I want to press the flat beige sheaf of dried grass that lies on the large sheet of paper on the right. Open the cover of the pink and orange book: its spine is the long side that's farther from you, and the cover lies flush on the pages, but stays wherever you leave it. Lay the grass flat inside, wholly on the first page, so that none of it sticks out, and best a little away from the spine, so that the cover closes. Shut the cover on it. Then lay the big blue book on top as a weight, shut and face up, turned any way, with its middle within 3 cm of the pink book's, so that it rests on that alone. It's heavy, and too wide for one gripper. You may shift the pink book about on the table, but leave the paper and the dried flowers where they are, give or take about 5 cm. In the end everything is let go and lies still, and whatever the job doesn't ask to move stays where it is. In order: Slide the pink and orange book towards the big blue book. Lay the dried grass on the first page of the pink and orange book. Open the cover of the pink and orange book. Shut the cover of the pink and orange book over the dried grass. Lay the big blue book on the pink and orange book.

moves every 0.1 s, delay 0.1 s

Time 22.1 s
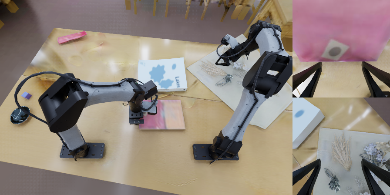C563 R606660392463589527572509569098 L487679316497600498508498400098

R496511506501498503500 L498488503502493500500
R495512506500498503500 L497486502501492500500
R495513505500498504500 L496486503501493500500
R496514504499499504500 L498485504502493500500
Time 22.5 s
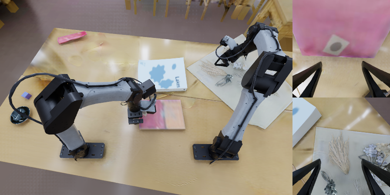C563 R607663394463589528571508569098 L486677316498600498512498401098

R496512505500499504500 L499486504502494500500
R496510505500499504500 L500486504502494500500
R496510505500499504500 L500486505502494500500
R496508503500499504500 L500488505502495500500
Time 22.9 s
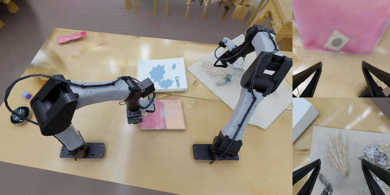C563 R607666395463589528571508569098 L485675315497600498517498401098

R495505502500499503500 L501490505502496500500
R494502501500499503500 L502492505502497500500
R494502500499499504500 L502493505502497499500
R495503499499499504500 L503493506502498499500
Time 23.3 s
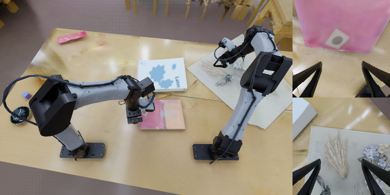C563 R608667396463589528571507570098 L484674315497600497519498402098

R495503498499499504500 L503494506502498499500
R495503498499499504500 L503494505502498499500
R494503498499499504500 L503494505503498499500
R494503498499499504500 L503494505503498499500
R494503498498499504500 L503494505502498499500
R494503498498499504500 L503494505
R494503498498499504500 L503494505
R494503498498499504500 L503494505
R494503497498499504500 L503494505
R494503497498499504500 L503495505
R494503497498499504500 L501497503
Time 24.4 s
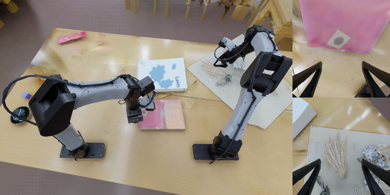C563 R608667396463588529571507570098 L485673316497600498520498402098

R494504497498499504500 L500498502
R494504497498499504500 L500499501
R495503498498499504500 L500499501
R495503498498499504500 L500499502
